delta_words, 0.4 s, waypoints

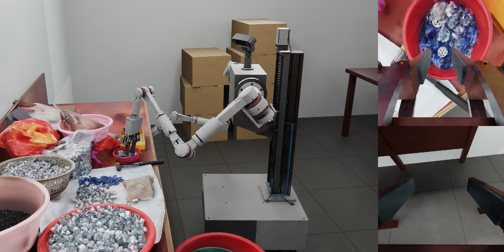R -350 1074 2567, -77 63 0, 1 1 100, 77. L -298 818 1872, -19 98 7, 57 5 82, 33. Base. Head 32 38. Camera 880, 0 34 94, 100 0 0

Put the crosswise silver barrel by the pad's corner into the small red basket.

R right 0 tipaway 0 L right 4 up 54 near 16 tipaway 1 open 1 B500500500 E499500
